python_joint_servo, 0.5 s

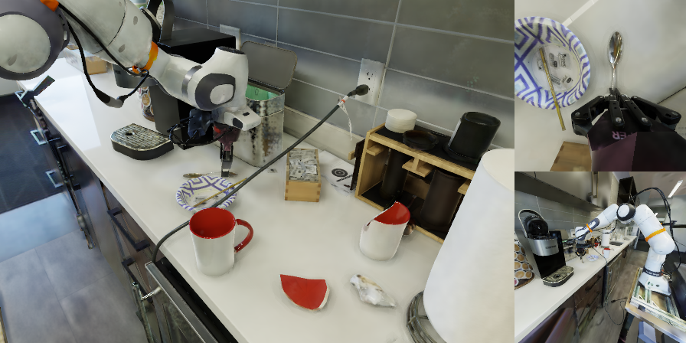R joints 1 41 8 -86 -3 125 40, 687 108 14, -8 5 -100, 52 85 0, 8. Camera 246 -586 547, 53 65 -54, 78 -62 1
arm.servo_j([0.025, 0.723, 0.140, -1.509, -0.055, 2.183, 0.702])
arm.gripper.move(0.008)

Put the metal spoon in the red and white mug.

arm.servo_j([0.020, 0.678, 0.144, -1.512, -0.053, 2.142, 0.688])
arm.gripper.move(0.000)
